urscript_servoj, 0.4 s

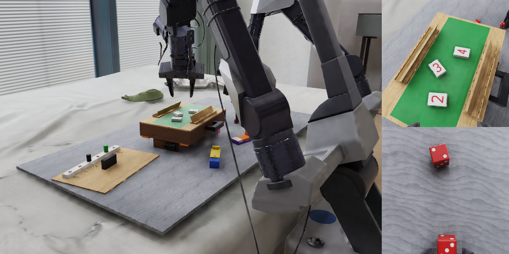R joints 22 113 -55 1 -11 4, 324 -212 40, 11 2 -99, 24 -97 1, 24. L joints -33 94 -64 12 1 32, 338 114 196, 25 -40 -88, -86 -51 -1, 47. Camera -256 941 436, 54 -78 -32, -82 -57 0
servoj([0.3888, 1.9759, -0.9636, 0.0230, -0.1961, 0.0738]) # right
rq_move(190) # right
servoj([-0.5845, 1.6490, -1.1104, 0.2104, 0.0089, 0.5609]) # left
rq_move(128) # left

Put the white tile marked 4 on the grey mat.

servoj([0.4097, 1.9033, -0.9747, 0.0871, -0.2086, 0.0867]) # right
servoj([-0.6527, 1.8803, -1.4055, 0.3513, 0.0326, 0.6208]) # left
rq_move(131) # left
